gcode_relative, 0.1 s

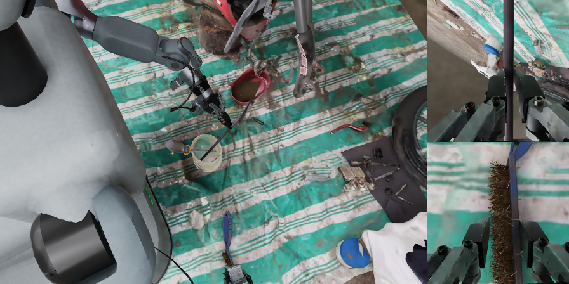R 171 -359 17, 6 49 -87, 99 -12 0, 29. L 377 46 212, 24 -84 -49, 71 50 -50, 10. Camera 125 -316 1150, 17 33 -93, 89 -46 0

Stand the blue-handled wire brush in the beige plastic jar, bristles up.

T1 G91 G1 X-0.9 Y1.9 Z13.9 A1.0 B1.9 C-1.8 S0.0
T2 G91 G1 X0.0 Y0.0 Z0.0 A0.0 B0.0 C0.0 S0.0
